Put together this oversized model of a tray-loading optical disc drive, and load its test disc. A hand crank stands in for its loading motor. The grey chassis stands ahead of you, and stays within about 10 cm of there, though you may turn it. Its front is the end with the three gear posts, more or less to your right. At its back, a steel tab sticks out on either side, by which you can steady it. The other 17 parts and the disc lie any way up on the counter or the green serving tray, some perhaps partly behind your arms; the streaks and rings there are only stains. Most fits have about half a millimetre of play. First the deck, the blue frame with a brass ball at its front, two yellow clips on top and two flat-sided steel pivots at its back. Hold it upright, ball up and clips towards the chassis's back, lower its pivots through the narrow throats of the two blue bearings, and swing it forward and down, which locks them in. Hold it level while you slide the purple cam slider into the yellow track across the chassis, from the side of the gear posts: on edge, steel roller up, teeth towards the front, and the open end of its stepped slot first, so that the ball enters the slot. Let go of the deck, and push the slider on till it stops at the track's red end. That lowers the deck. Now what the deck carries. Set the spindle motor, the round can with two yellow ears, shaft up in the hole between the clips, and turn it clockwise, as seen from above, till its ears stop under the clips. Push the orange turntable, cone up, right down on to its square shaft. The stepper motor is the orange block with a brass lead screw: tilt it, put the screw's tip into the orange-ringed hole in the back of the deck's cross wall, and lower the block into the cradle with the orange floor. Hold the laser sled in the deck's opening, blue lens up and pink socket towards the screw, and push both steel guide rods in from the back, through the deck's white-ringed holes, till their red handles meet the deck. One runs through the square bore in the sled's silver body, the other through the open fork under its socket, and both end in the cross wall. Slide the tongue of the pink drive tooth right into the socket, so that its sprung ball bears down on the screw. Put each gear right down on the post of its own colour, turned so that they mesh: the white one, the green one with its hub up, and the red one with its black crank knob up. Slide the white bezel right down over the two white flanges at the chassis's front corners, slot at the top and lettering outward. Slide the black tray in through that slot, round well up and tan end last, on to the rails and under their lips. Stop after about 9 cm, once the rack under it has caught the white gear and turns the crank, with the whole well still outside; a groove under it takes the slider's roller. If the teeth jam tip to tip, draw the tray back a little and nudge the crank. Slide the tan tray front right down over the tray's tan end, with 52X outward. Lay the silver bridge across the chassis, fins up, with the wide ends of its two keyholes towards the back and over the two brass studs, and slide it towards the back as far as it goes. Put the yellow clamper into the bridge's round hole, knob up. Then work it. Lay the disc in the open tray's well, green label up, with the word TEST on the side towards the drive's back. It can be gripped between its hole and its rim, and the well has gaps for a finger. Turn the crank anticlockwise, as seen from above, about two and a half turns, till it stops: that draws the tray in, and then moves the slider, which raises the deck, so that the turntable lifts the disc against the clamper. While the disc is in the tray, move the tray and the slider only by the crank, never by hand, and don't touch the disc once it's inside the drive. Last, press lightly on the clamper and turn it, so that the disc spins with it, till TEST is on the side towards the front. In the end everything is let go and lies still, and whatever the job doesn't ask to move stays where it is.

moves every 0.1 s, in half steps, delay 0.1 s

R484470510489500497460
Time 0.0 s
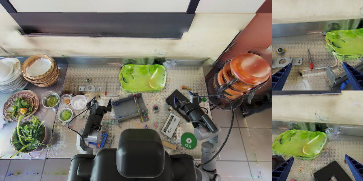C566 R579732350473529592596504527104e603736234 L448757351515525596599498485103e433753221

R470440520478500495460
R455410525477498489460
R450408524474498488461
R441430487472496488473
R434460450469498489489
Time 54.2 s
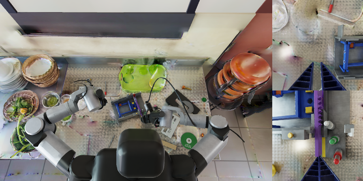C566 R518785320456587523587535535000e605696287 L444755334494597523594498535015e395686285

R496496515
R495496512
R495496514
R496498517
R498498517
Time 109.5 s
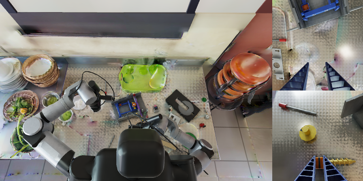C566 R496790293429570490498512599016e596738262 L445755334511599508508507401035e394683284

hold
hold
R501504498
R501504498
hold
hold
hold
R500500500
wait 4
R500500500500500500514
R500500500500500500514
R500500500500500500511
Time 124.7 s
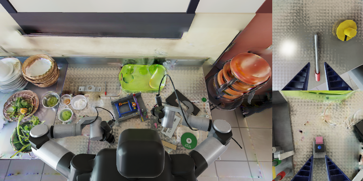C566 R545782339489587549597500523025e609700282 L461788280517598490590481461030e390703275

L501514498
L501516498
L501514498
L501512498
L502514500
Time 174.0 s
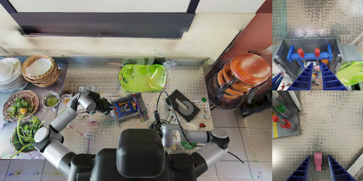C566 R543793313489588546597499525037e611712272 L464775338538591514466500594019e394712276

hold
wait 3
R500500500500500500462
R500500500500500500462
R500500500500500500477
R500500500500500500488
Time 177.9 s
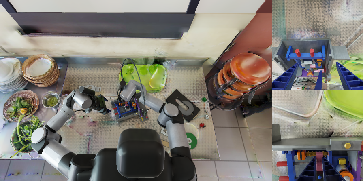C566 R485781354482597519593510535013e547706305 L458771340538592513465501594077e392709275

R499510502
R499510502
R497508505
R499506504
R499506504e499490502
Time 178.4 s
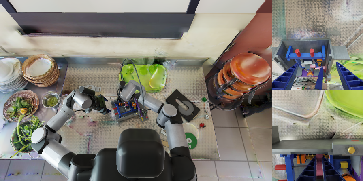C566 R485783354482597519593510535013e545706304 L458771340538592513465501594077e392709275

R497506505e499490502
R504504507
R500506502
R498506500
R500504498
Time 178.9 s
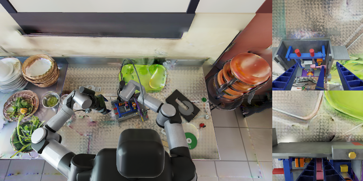C566 R485784355482597519593510535013e544705304 L458771340538592513465501594077e392709275

R503502495
R502500493
R504500493
R504500493
R506500492
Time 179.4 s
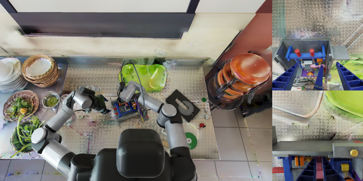C566 R485785354482597519593510535013e546706304 L458771340538592513465501594077e392709275

R506500490e517492504
R506502490e517490504
R504500493
R503500489
R505500488
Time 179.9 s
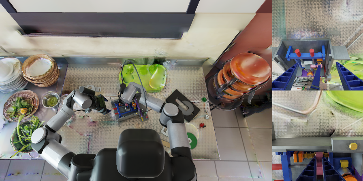C566 R486785352482596519593510535013e549705305 L458771340538592513465501594077e392709275

R505500488
R507502486
R506502490
R502502493
R500500500500500500490
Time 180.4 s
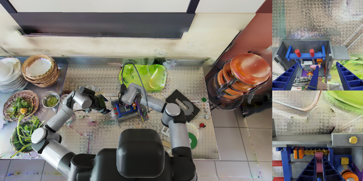C566 R486785351482596520593510535013e551705305 L458771340538592513465501594077e392709275

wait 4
R501500498
hold
R501500496
R501500496
R503500495
R503502495
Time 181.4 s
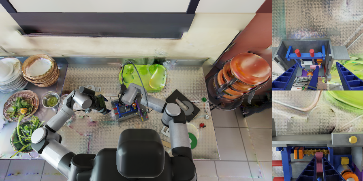C566 R486785351481596521593510535013e551705305 L458771340538592513465501594077e392709275

R501502496
R501502496
R503502495
R500500500
hold
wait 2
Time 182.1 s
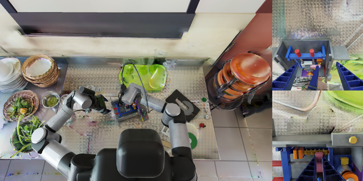C566 R487785351482596520593510535013e551705305 L458771340538592513465501594077e392709275

hold
hold
hold
hold
hold
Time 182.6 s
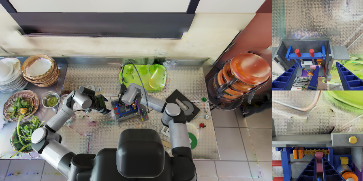C566 R487785351482596520593510535013e551705305 L458771340538592513465501594077e392709275

R500500500500500502514
R500500500500500502505
hold
hold
hold
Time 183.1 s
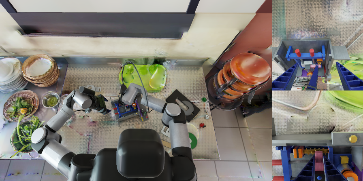C566 R487785350481596520593511536018e552705305 L458771340538592513465501594077e392709275

hold
hold
R503480497
R506462492
R516452490500506500500
R528452487498512500500
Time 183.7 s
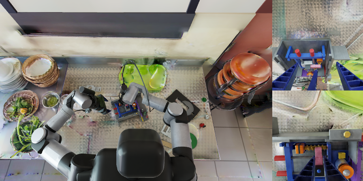C566 R488780349481596520593511534018e556703306 L458771340538592513465501594077e392709275

R560462485493536506500
R589474485488558509500
R607484482483566508500
R602482481484568510500
R604482481486568510500
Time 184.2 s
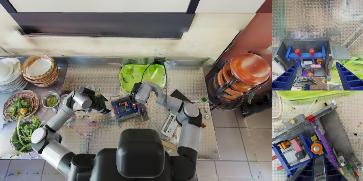C566 R508772346485597519597518487018e574701304 L458771340538592513465501594077e392709275

R606484480485568508500e587512460
R604486481485568508500e580512456
R605486483488570509500
R607492484487570507500
R607498482487568507500
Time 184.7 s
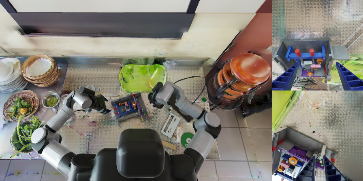C566 R540768341488598515561519423018e599701291 L458771340538592513465501594077e392709275

R607500482489570505500
R609500482489570505500
R607500482489570505500
R609502484489572505500e544488442
R607502484491572504500e539488441
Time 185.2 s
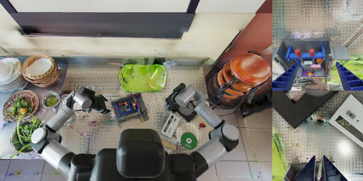C566 R568767337492599511498511401018e614696276 L458771340538592513465501594077e392709275

R611502483490572502500
R611500483490570502500
R611502483490572502500
R609514484492574502500
R607524484492574500500
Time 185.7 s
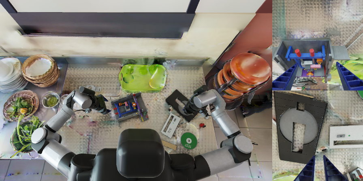C566 R594768333495600507441503419018e620691265 L458771340538592513465501594077e392709275

R607534482492572500500
R605536483494572499500
R606538480494574499500
R605538483494574499500e501524494
R604540481494572499500e498532500
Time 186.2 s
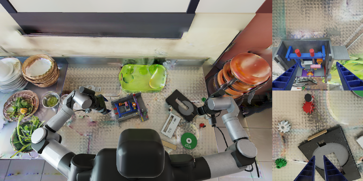C566 R624777329499600503402499482018e622690259 L458771340538592513465501594077e392709275

R601538484494572499500
R585530486495558497500
R561524489498542499500
R532512494498522500500
R510504498498506500500
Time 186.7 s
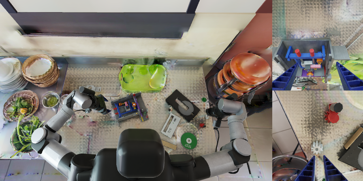C566 R642784326500600500404500527018e621696261 L458771340538592513465501594077e392709275

hold
hold
hold
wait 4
R500506500500502500534
R500512498501502498534
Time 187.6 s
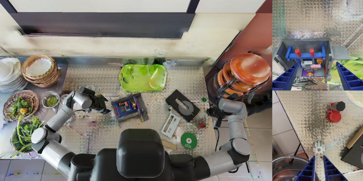C566 R642784326500600499404500527024e621697262 L458771340538592513465501594077e392709275

R500514498501502498520
R500512498
R498512500
R500512500
R500514500
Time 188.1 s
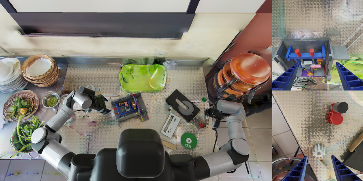C566 R642788325501600500404501528051e621698261 L458771340538592513465501594077e392709275

R502512500
R500512500
R502512500
R500514500
R500512500
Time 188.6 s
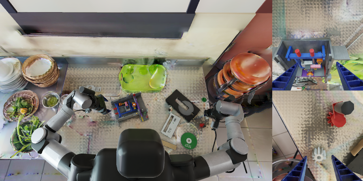C566 R642791325501600500404501528051e620700262 L458771340538592513465501594077e392709275

R500508500
hold
hold
hold
hold
R500500500500500500460
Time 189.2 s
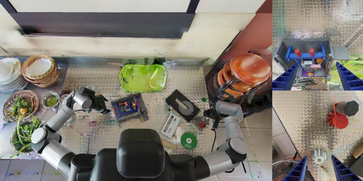C566 R642792325501600500404501528051e620701262 L458771340538592513465501594077e392709275

R500500500500500500460
R500500500500500500463
R500500500500500500474
R500500500500500500474
R500500500500500500474
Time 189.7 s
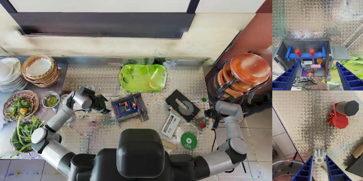C566 R642792325501600500404501528027e620700262 L458771340538592513465501594077e392709275

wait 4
R490466502500496500490
R480434503500494500490
R438432509502478500490
R399450508500460500490
R378458507498454500490
R381456508500456500490
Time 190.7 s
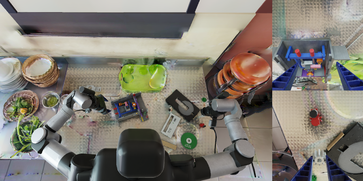C566 R627779326501600500400501509027e622692259 L458771340538592513465501594077e392709275

R382458512500456500490
R383462512500456500490
R377478511500456502490
R377492509500456502490
R374498508500456500490e472546548
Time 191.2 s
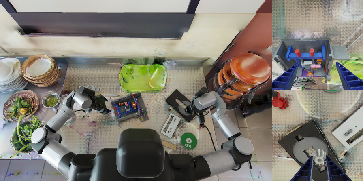C566 R597771329501600500405501470027e620693265 L458771340538592513465501594077e392709275

R377498509500456500490e464548556
R373496510500456502490
R377496509500456500490
R377498509500456500490
R377498509500456500490
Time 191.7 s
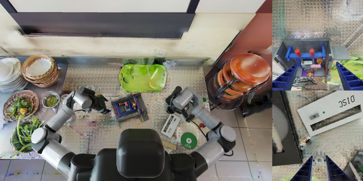C566 R561771332501600500427501431027e607703282 L458771340538592513465501594077e392709275

R379498509500456500490
R381498510500458500490e425496565
R381500510500458500490e420486562
R381500510500458500490
R399508508498464500490
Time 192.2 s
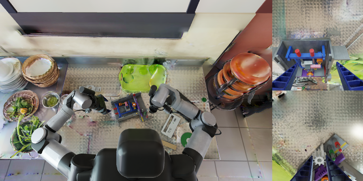C566 R532771334500600501457501410027e591705296 L458771340538592513465501594077e392709275

R420514509500472498490
R458522506500486498490
R488526501e493494504
R504518499e506492501
R504504499
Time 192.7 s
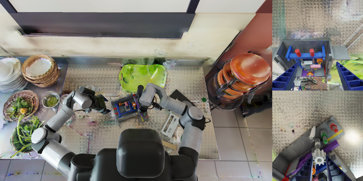C566 R518776335501600500473500404027e578705302 L458771340538592513465501594077e392709275

hold
hold
R502502501500502502490
R503504503503502503490
R500506502
R499506502503502503490
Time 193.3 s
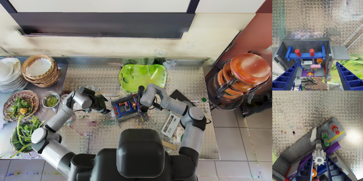C566 R519777336500600501472501404027e579705301 L458771340538592513465501594077e392709275

R500506502
R500506500
R500504500e502492501
R500504500e502490501
R500506500
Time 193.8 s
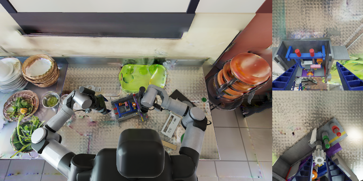C566 R519778336499600502471501404027e580706301 L458771340538592513465501594077e392709275

R498508500
R498510500
R498510500
R498512500
R498514500
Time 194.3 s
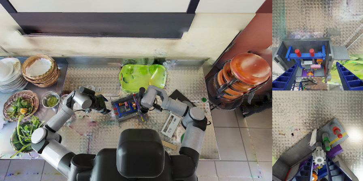C566 R519780336499600502471502404027e580706301 L458771340538592513465501594077e392709275

R498514500
R498514500
R498512500
R500500500
hold
hold
hold
hold
R498500500
hold
R496500501
R496502501
R496502501
R496508501
R498512500
R500500500
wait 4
R498502499
R495504497500498498490
R496504499500504498490
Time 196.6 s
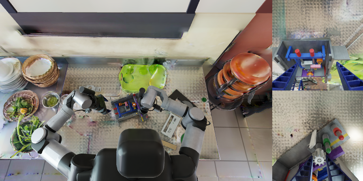C566 R519781336499600502471502404027e580706301 L458771340538592513465501594077e392709275

R496504501498510500490
R498502500499496502490
R500500500500482502490
R500500500500492500490
R501500498500504500490
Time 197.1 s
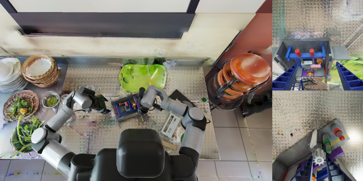C566 R519781336499600502474501403027e580706301 L458771340538592513465501594077e392709275

R501502496500510500490
R501506496500514500490
R499506496500500500490
R497504495500484500490
R495504497498488500490
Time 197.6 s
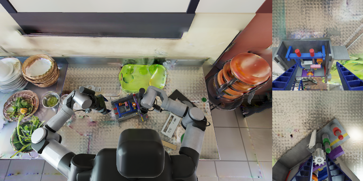C566 R519781336499600503471502404027e580707301 L458771340538592513465501594077e392709275

R496504499
R496502501500510500490
R496502501500518500490
R499500502500502500490
R500500502500486500490
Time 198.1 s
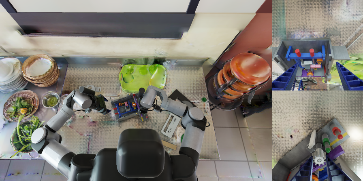C566 R519781336499600502468501405027e580706301 L458771340538592513465501594077e392709275

R502500500500488500490
R503500497500494500490
R501502496500506500490
R499506496500518500490
R498508499500506500490
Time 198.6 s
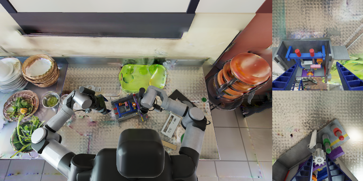C566 R519781336499600502468502405027e580706301 L458771340538592513465501594077e392709275

R498508499500492500490
R498506499498494500490
R500502498
R500500498
R498498499
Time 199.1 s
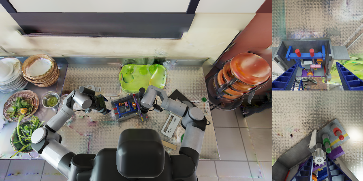C566 R519781336499600502471501404027e580706301 L458771340538592513465501594077e392709275

R500500500
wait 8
R498500500
hold
R498498500
R498500500
R496502501
R498506500
R498510500
R498510500
R500500500
hold
hold
hold
hold
R500502500500500500514
R500502500500500500508
R500500500500500500505
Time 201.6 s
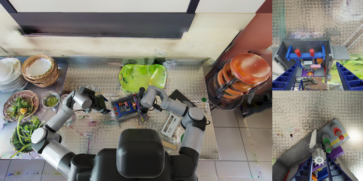C566 R519782336499600501471501404032e580706301 L458771340538592513465501594077e392709275

hold
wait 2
R500482500
R500462500
R509452504502498500500
R517454504501496498500
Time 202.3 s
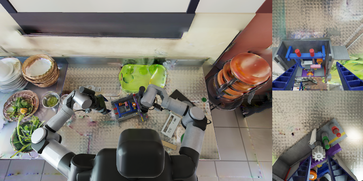C566 R520776336499600501472501404035e582704301 L458771340538592513465501594077e392709275

R559474513504486493500
R595494520508476490500
R619508523507474486500
R618514521507472486500
R620514520507474486500
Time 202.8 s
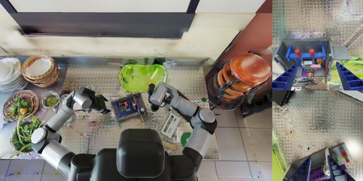C566 R543774341508599508494508401035e593699296 L458771340538592513465501594077e392709275

R620514520505474486500
R621512522507472486500
R623512522507474486500
R620514520505474486500
R621514522504474485500
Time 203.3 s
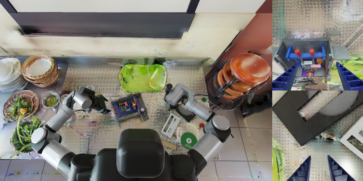C566 R572777346516597516519513403035e605695287 L458771340538592513465501594077e392709275

R624514519504476483500e529502466
R624512519502476481500e524506470
R621512522502476481500
R621510524504476483500
R624512519502478481500
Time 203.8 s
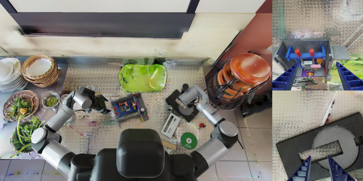C566 R606780353527593526548510413035e612695280 L458771340538592513465501594077e392709275

R626512519501478479500
R622512520502476481500
R624512519500476482500
R600510513501484485500
R574508509502490489500e499518496
